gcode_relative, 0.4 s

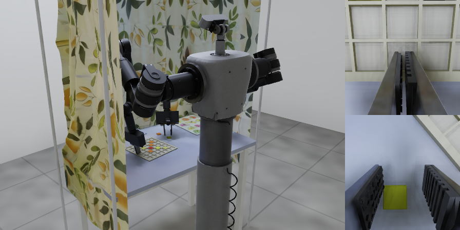R 482 -89 37, -38 26 -89, 55 84 1, 34. L 424 181 21, 3 -24 -97, -99 -10 0, 3. Camera -1028 1153 875, 72 -61 -34, -65 -76 0

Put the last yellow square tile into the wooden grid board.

T1 G91 G1 X3.9 Y-6.0 Z-3.8 A-0.2 B0.4 C0.0 S34.2
T2 G91 G1 X0.0 Y0.0 Z0.0 A0.0 B0.0 C0.0 S1.3
